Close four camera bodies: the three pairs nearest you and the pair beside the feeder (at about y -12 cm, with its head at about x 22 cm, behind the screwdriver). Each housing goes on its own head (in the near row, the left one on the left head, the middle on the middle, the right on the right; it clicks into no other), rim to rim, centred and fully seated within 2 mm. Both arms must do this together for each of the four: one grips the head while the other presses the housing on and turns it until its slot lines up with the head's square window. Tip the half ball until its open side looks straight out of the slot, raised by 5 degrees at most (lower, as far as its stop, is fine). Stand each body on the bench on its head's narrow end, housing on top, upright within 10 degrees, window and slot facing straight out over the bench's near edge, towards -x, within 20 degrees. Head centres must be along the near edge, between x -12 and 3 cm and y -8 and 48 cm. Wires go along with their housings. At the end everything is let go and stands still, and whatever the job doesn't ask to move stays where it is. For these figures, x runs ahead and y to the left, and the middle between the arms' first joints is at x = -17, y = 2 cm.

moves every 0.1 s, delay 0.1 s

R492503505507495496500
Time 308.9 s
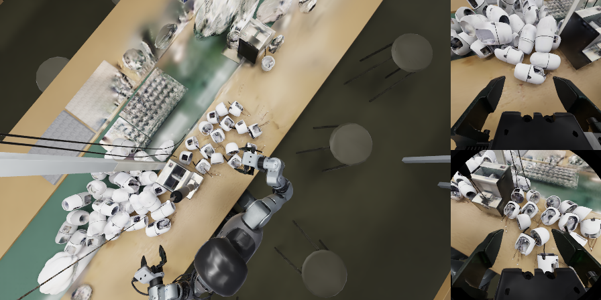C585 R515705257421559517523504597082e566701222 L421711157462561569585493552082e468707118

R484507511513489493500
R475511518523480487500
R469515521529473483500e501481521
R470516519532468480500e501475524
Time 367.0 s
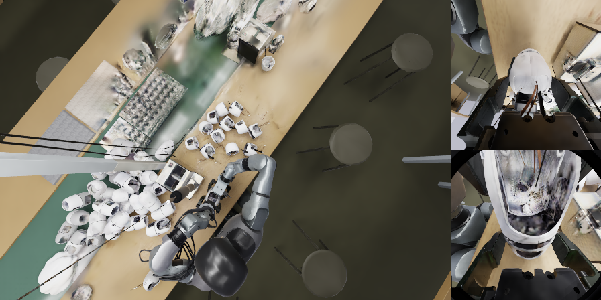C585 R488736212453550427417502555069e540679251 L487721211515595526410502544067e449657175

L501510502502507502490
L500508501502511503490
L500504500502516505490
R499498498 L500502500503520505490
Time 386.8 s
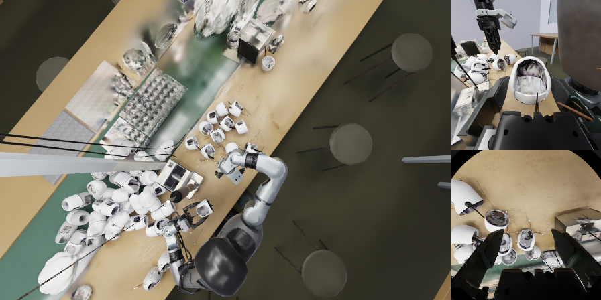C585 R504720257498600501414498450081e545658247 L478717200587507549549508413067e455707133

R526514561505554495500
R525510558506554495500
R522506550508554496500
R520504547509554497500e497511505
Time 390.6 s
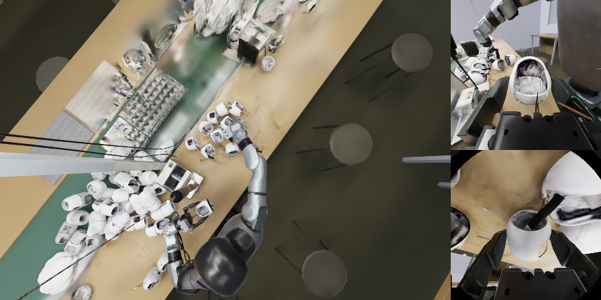C585 R525743301521596520456491590068e533677252 L478717199587507549549508413067e453704133

R496474484498491500490
R491467477496485500490
R479466466492468500490
R475466463491457500490
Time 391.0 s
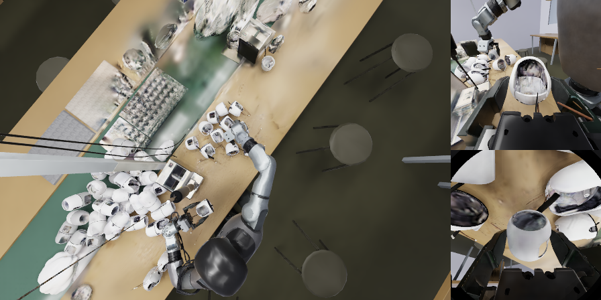C585 R524731295517597520444493583068e540668251 L478717199587507549549508413067e453704133

R468474461490446500490
R462481460491442501490
R464485461492441502490
R467487460493441503490
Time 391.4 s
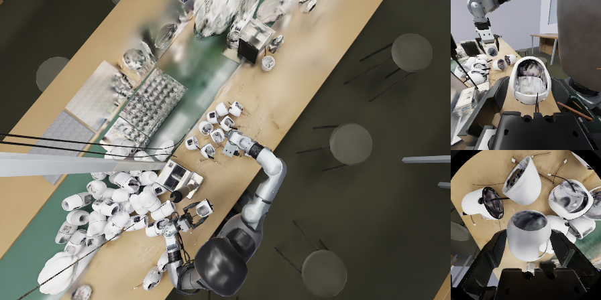C585 R512723280503599514403500525068e546661248 L478717199587507549549508413067e453704133

R471490456494441505490
R474492452494442506490
R481496445493442508490
R485499439491443509490
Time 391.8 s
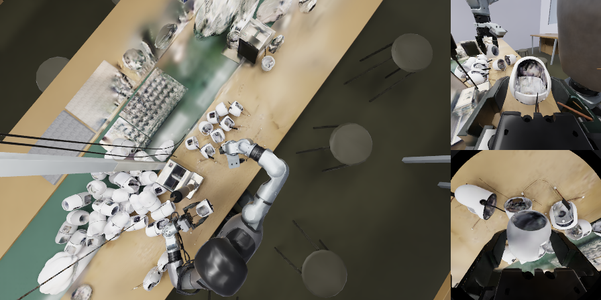C585 R504721266490599505406492466068e547659247 L478717199587507549549508413067e453704133

R492503433490443510490
R496505428490444511490
R499503431490444511490
R498500434490444510490
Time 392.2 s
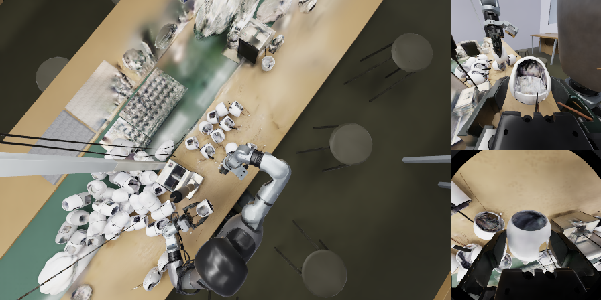C585 R502722240480596479456472414068e546660247 L478717199587507549549508413067e453704133

R497495441490443508490e486517512
R496492447491443507490e477523516
R491488452490446509490
R484485457490448512490
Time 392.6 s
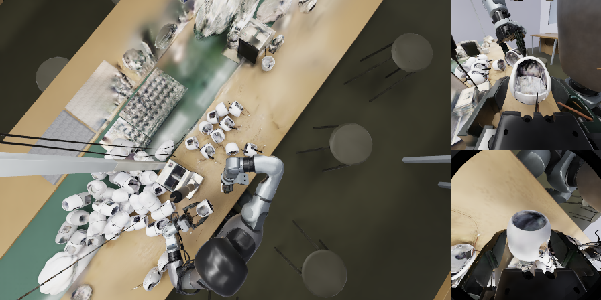C585 R500721222492590458514459410068e540665250 L478717199587507549549508413067e453704133

R487496461491462507490
R487504470495476505490
R491504483498490503490
R497502493499496501490e493499500
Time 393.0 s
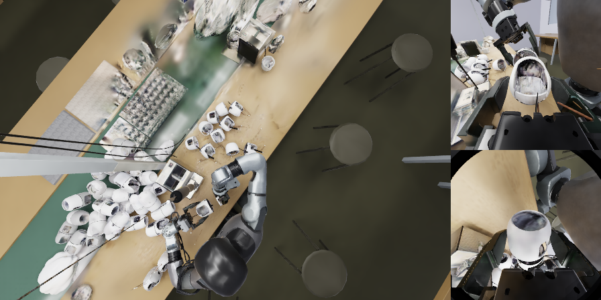C585 R497721210504586449547454425068e529672253 L478717199587507549549508413067e453704133

R499499498e500495500
R498499497
R499499497
R499499497
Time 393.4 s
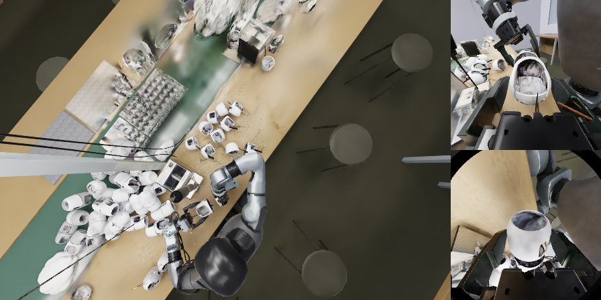C585 R497721210504586449547454425068e528672253 L478717199587507550549508413067e453704133

R499498498
R499499498
hold
hold
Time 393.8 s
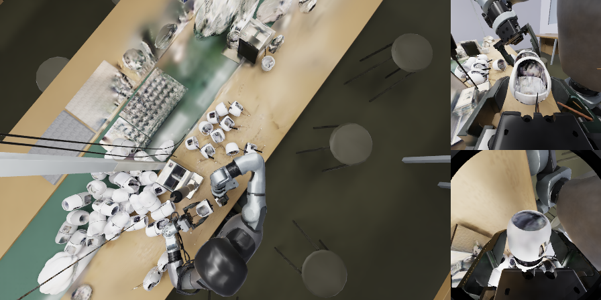C585 R496721210504586449548453425068e528672253 L478717199587507550549508413067e453704133

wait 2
L505499505500499501490
L510498509500498501490
L514499509
L515500508
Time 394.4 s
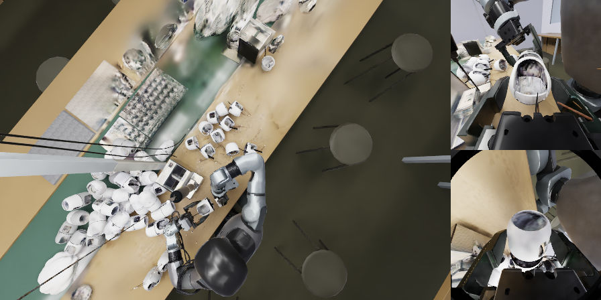C585 R496721210504586449548453426068e528672253 L480717202585508552551508414067e453705133

L514501507
L514501507
L513501506501501501490
L512501506502500502490
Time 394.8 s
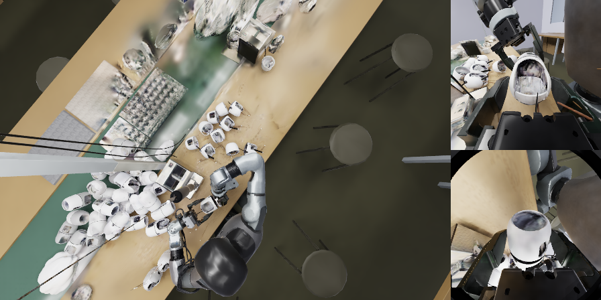C585 R496721210504586449548454425068e528672253 L484717204586508551551508414067e453706134

L509500505506500504490
L508500504510501506490
R498498498 L506499503515501508490
R499499499 L504500502517501510490
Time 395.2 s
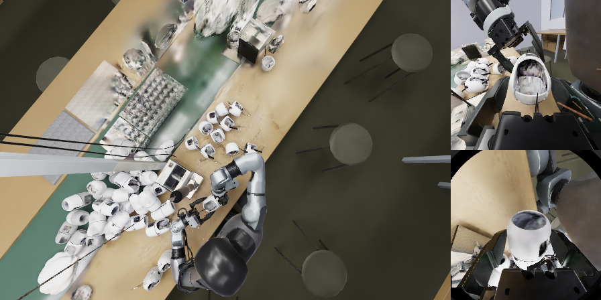C585 R497721210505586450547454425068e528672253 L487718205585509551549520415067e454707135

R498499498 L502499500512500507490
R498499498 L500499500506500503490
R498499498
R498499499
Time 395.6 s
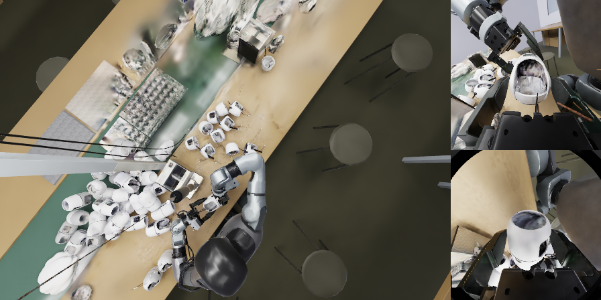C585 R497721210504586449548454425068e528672253 L486717205585510551546531417067e455708135

hold
hold
R500500499500500500515
R500500499500500500515
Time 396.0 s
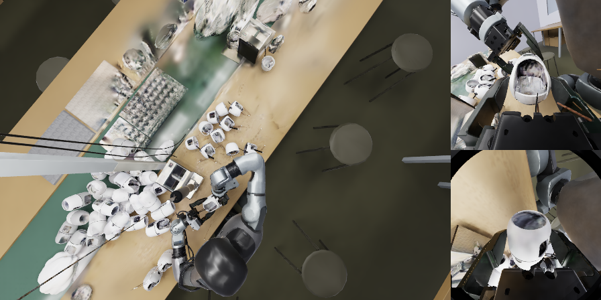C585 R496720209503585448548453426074e528672253 L487717205585509552547531417067e455708135

R500500499500500500513
R506503505503500497500
R506503506503500497500
R504502505
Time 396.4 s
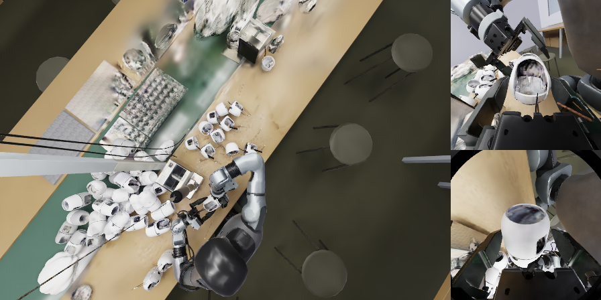C585 R496720209503585448549453426081e527672253 L487717205585508552547531418067e455709135

R502502503
R500501503
R500499502
R499486509500502500500
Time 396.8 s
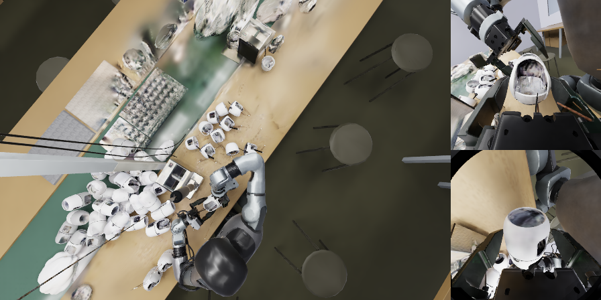C585 R496720210504586449548454426081e529670253 L487717205585509552547531417067e455708135

R499473516499503500500
R497464521496516502500e528471495 L493498495498502510490
R496461520492528503500e539470490 L486496490495504519490
R497475507483540501500 L477494483490508532490
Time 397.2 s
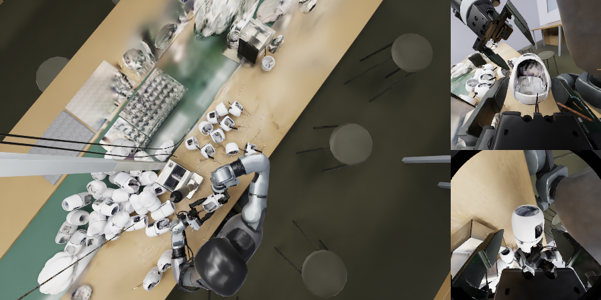C585 R496709218490584447530452418081e538663250 L483717202584524548539534414067e451702134

R496492492476543501500 L473493478487512538490
R495505490474546496500 L467499470486513542490
R493509493474545493500 L465504464488513543490
R492513503475544486500 L456504459487519540490
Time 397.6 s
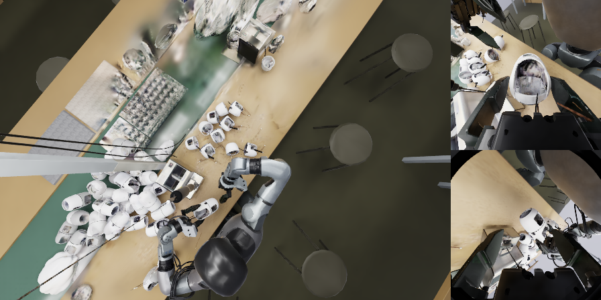C585 R496710216466571438489431428081e549659246 L473716193570565530511532406067e445689133

R494517514478544480500 L449499458484525538490
R495519526482543473500 L445497453486526537490
R497521533485542469500 L447501442488525536490
R499520538488542467500 L462511435494523533490
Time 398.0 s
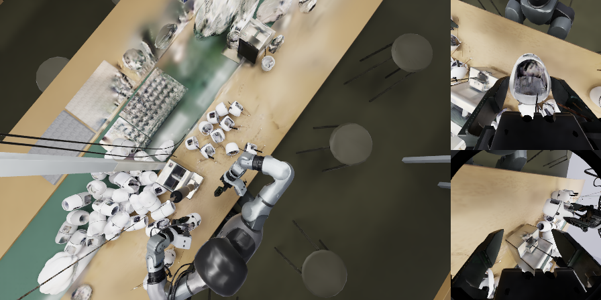C585 R495718226457572446433434466081e550660245 L453715174529596500466510407067e448673127

R502520540489543465500 L472516434501522532490
R504518542491545466500 L483524448503518526490
R507517541492545467500 L488529465503516520490
R512513541494546468500 L493529486502510510490
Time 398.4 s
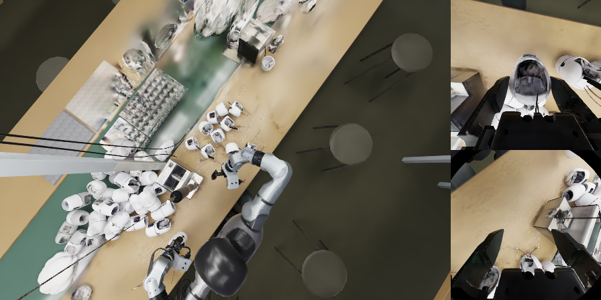C585 R497724240464585460407467513081e550661246 L447723157501600500446500416067e456664118

R517511542495548468500 L493527491500504506490
R525506540495548469500 L496516499
R531503538496548470500 L495508498
R537499537496549471500 L496502499
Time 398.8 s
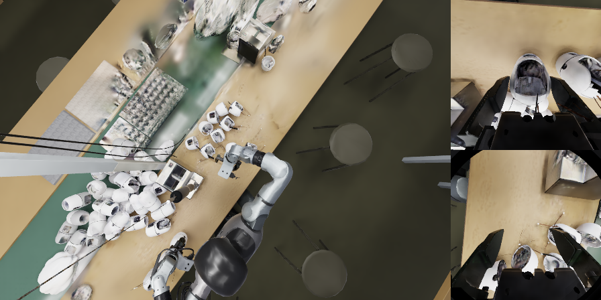C585 R504726252477593472418497557081e550660246 L447728155498600500443499418067e457663117

R539497537495550472500 L497501499
R543496538495551473500 L497501499
R545495536495551474500 L497501499
R546497534496550475500 L497501499
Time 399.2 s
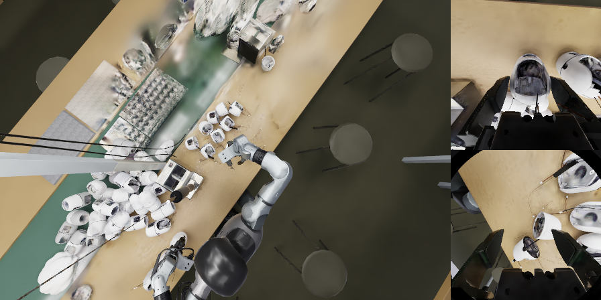C585 R517726264494597475466521591081e549661246 L447728155498600500443499418067e457663117

R546499533497549476500 L498500499
R538507526499539481500e492519508
R530514519501528485500e493520507
R514509512503515494500
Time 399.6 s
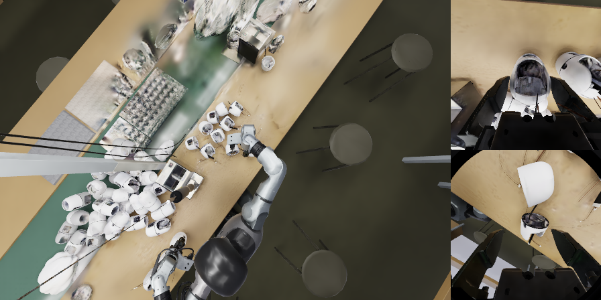C585 R531729271505595470517529594081e546665249 L446728155498600500444499417067e457663117

R503500510504507498500
R504498505502503499500
R504499504
R503499502
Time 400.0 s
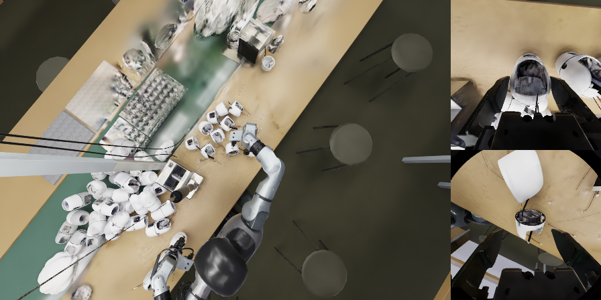C585 R531729273504596472522526594081e545667249 L446728155498600500444499417067e457663117

R503499502
R503499501
R503500501
hold
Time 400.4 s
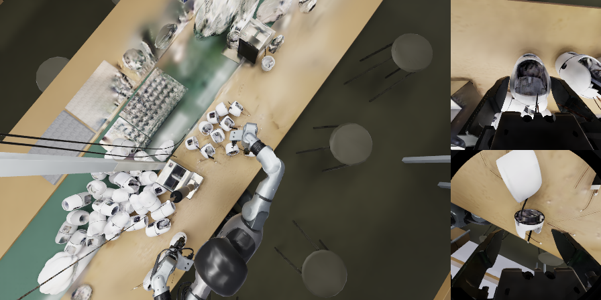C585 R531729274505596473522526594081e545667249 L446728155498600500444499417067e457663117

hold
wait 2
R500508500501501500500 L500504500
R501517498501503500500 L500508500
R499525495500503501500 L500506501500500500516
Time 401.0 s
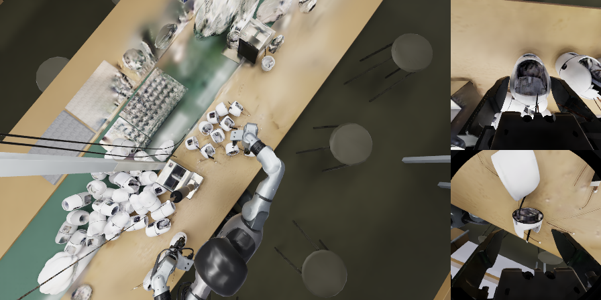C585 R533732274506596474523524594081e545668249 L446729155498600500445499417067e457663117

R498527492 L501503502500500500516
R497524493 L501500502500501499513
R498521494 L502499501
R497517495 L502485501
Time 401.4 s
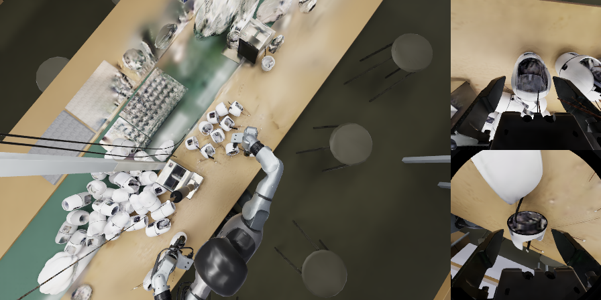C585 R533740272505596474525524594081e545672250 L446730155497600500445498416081e457663117

R498515495 L502470502
R497509496499500501495 L503450508504496494500
R497505497499500501495 L506438514507492487500
R498502498499500501460 L509440525512484475500
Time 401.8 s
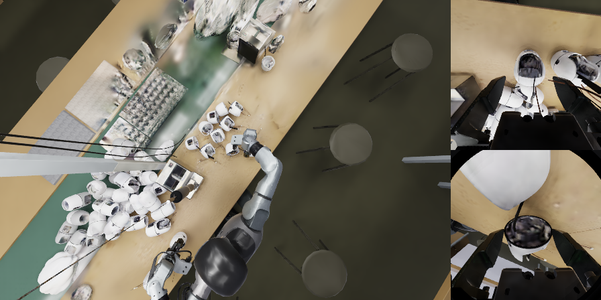C585 R533744271505596474525524594073e545674250 L446713157506600502452504412081e458663117

R498502498499500501460 L511448534515478465500
R498501498499500501460 L513462537515472460500
R498501498499500501460 L514471535514469459500
R495487494499497501460 L519488528515466463500
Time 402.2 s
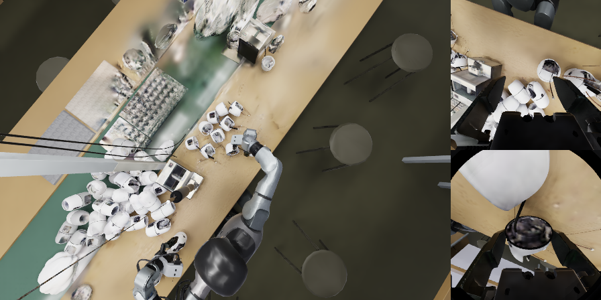C585 R533744271505596474525524594069e546672250 L450703167540589523486530406081e457663118

R492473491499494502490 L524503521515463467500
R487458486500479504490 L524515510512461470500
R484453484500466507490 L523517508513461471500
R483460484500454508490 L511510502506467473500
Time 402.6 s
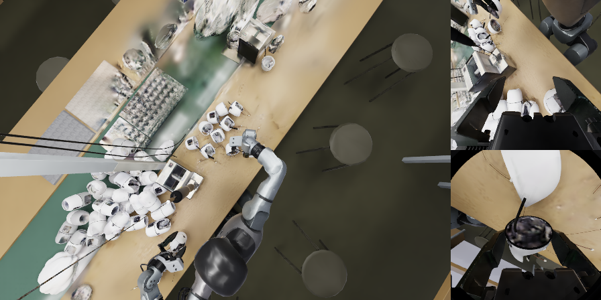C585 R529731267504597475506525597069e548666248 L457707171549566557544538419081e461659116

R480471484498447510490 L503501499501474474500
R482479486498444510490 L497494502501484483500
R482482488498443511490 L498496501500492492500
R482487485498444512490 L500498501501498497500
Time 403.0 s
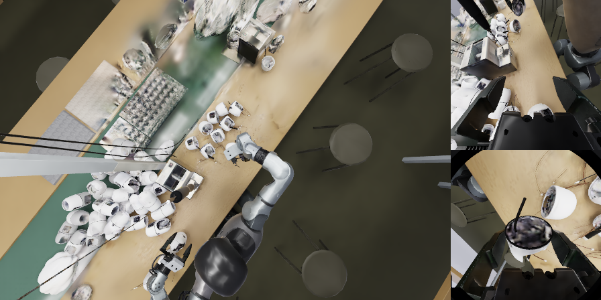C585 R522722262508597476438524575069e551659244 L457707171547555569568527432081e463657116

R483490483497445514490
R483495479497445515490 L501499501
R483498476497445517490 L502499502
R484502473497446518490 L502499501
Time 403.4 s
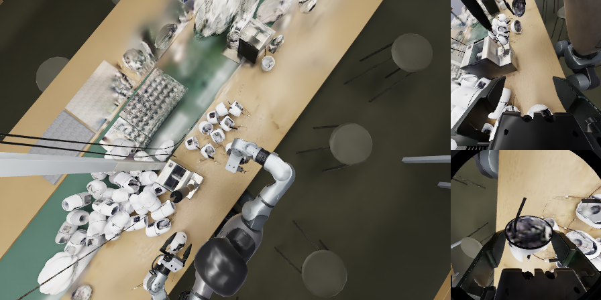C585 R517721256505597477405512529069e551658244 L457707171547555569569526432081e463657116

R484505468496446519490
R484510464497448521490
R484512461498448522490
R484514458499449523490
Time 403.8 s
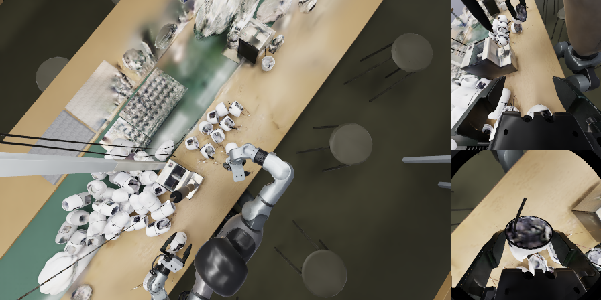C585 R511724246495597475406487468069e550660245 L458707171548554569569526432081e463657116

R483514456499449524490
R479513452501450526490
R475512449502452528490e497527508
R464507443502456531490e492541510
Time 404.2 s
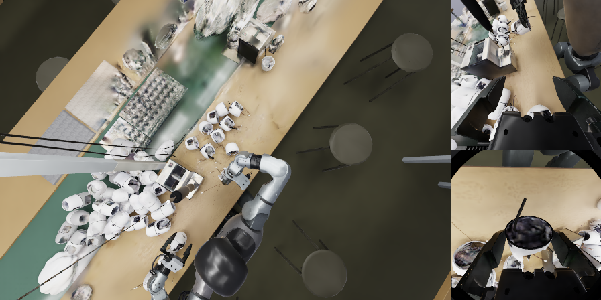C585 R505729228485593467448464423069e548666247 L458707171548554569569526432081e463657116

R451499440501461534490
R441487444502470534490
R446486442498478527490
R452484444501477525490
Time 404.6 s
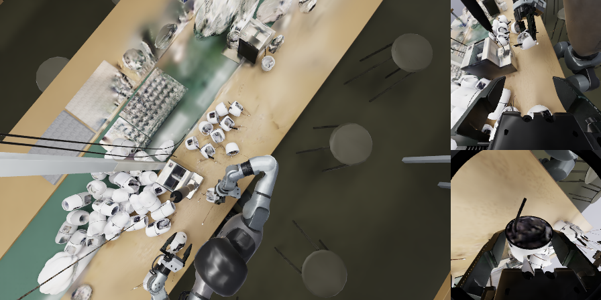C585 R486727207466583455500452412069e538682250 L458707171548554569569526432081e463657116

R454481444504472526490
R466482460513466527490
R478484471519462526490
R483486478523461526490
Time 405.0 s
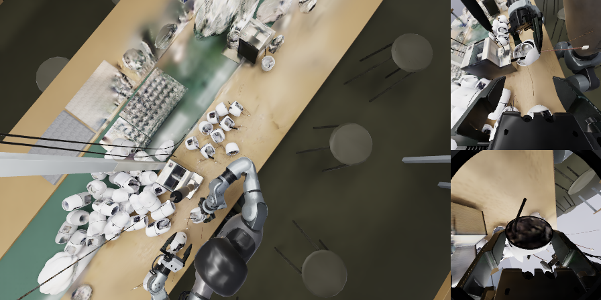C585 R472720190459575448548470418069e517689247 L458707171548554569569526432081e463657116

R483486477524460525490e451489483
R479492478518471518490e457492480
R475497482512482512490
R481499490506493506490
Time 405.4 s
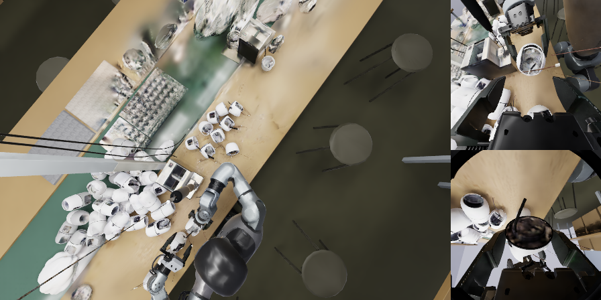C585 R466716181462577449580500440069e503686242 L458707171548554569569526432081e463657116

R491500495503497504490
R497499499
R499497497
R500496496
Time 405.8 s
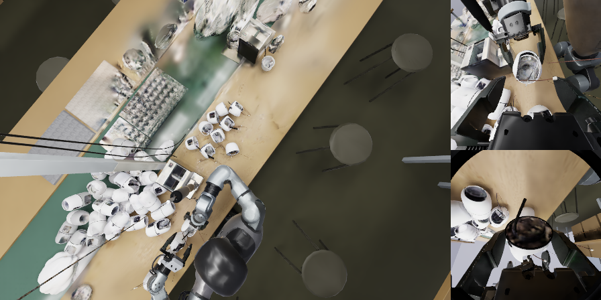C585 R464717181461578451581503441069e500686240 L458707171548554569569526432081e463657116

R500496496
R500497497
R499497498
R499497498
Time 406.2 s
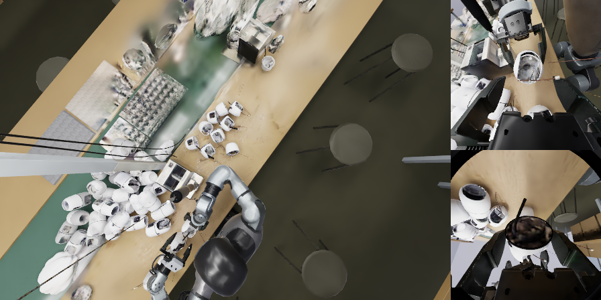C585 R464717181461578450581504442069e500686240 L458707171548554569569526432081e463657116

R499498499
hold
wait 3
L504505508
L509509515501498500500
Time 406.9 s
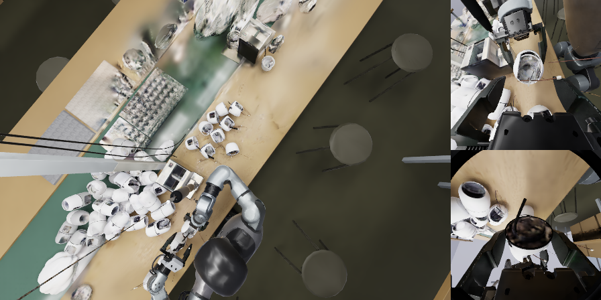C585 R464716180461577450582504442069e500686240 L458707172547553570569526433081e463657116

L512513518
L512513516
L510512513
L508510511
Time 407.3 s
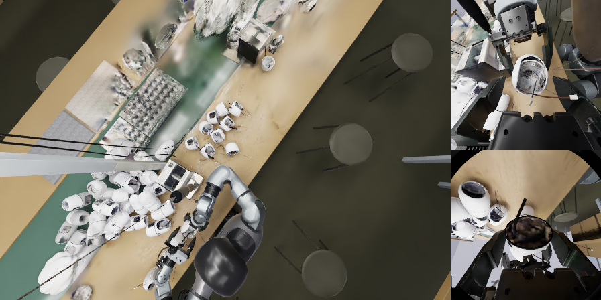C585 R464716180461577450582504442069e500685240 L462712178547553571571526434081e461659116

Re500494502 L504506506499501501493
Re500494502 L502503503499501501493
L500501501500500501460
L500500500500500501460
